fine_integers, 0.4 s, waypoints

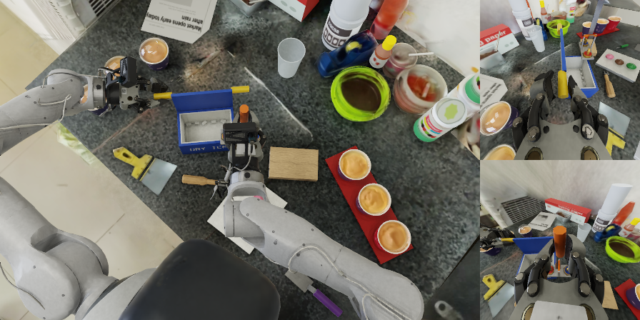R 479 174 280, 81 58 -10, 58 -81 -1, 20. L 443 401 174, 61 -75 -26, -78 -63 -2, 24. Camera 182 -13 1174, 22 15 -97, 56 -83 0
47864,17365,28013,-19663,-6215,-17747,2020,44334,40145,17438,19337,-9453,15030,2366

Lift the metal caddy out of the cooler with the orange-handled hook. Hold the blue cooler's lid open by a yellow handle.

49018,11974,27672,-19823,-5992,-18048,0,44320,40104,17459,19320,-9440,15052,2198
